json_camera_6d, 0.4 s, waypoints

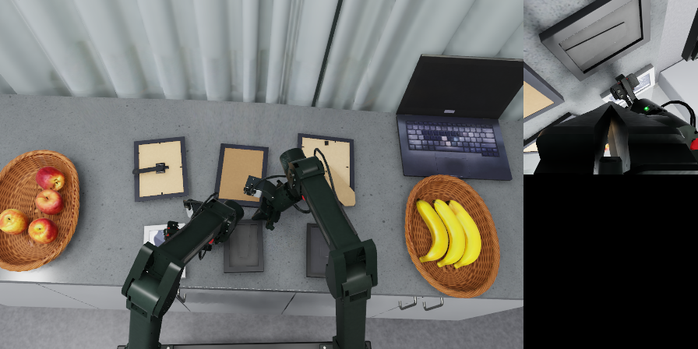R -16 114 1064, -66 51 55, -20 59 -78, 0. L -233 180 1117, -69 21 69, -72 -26 -64, 69. Camera 1135, 4 -43 -90
{"right": {"position": [-0.016, 0.114, 1.064], "rotation": [0.722, 0.627, 0.293, -0.196, 0.592, -0.782], "gripper": 0.000}, "left": {"position": [-0.233, 0.180, 1.117], "rotation": [-0.042, 0.943, -0.329, -0.722, -0.256, -0.643], "gripper": 0.069}}

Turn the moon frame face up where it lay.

{"right": {"position": [-0.016, 0.114, 1.064], "rotation": [0.721, 0.629, 0.291, -0.188, 0.582, -0.791], "gripper": 0.000}, "left": {"position": [-0.229, 0.173, 1.105], "rotation": [-0.047, 0.942, -0.333, -0.714, -0.265, -0.649], "gripper": 0.063}}
